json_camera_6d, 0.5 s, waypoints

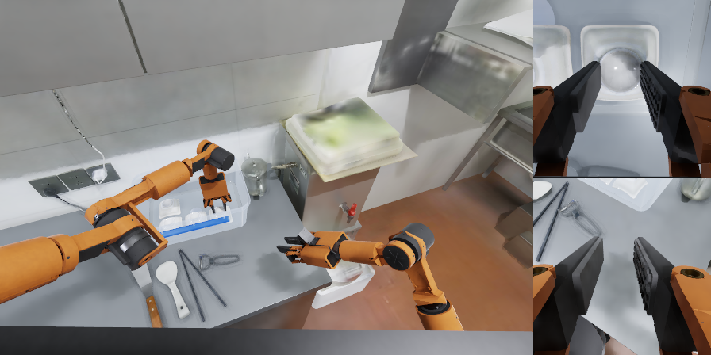R 54 189 713, -55 16 82, 63 -57 53, 25. L -181 121 972, -2 63 78, 96 -21 19, 33. Base. Camera 846, 0 -69 -73
{"right": {"position": [0.054, 0.189, 0.713], "rotation": [-0.550, -0.808, -0.211, 0.631, -0.567, 0.530], "gripper": 0.025}, "left": {"position": [-0.181, 0.121, 0.972], "rotation": [-0.278, -0.753, 0.596, 0.960, -0.205, 0.189], "gripper": 0.033}, "base": [0.000, 0.000, 0.000]}

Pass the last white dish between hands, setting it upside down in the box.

{"right": {"position": [0.054, 0.189, 0.713], "rotation": [-0.551, -0.808, -0.211, 0.630, -0.568, 0.530], "gripper": 0.026}, "left": {"position": [-0.182, 0.120, 0.975], "rotation": [-0.279, -0.756, 0.593, 0.960, -0.205, 0.190], "gripper": 0.045}, "base": [0.000, 0.000, 0.000]}
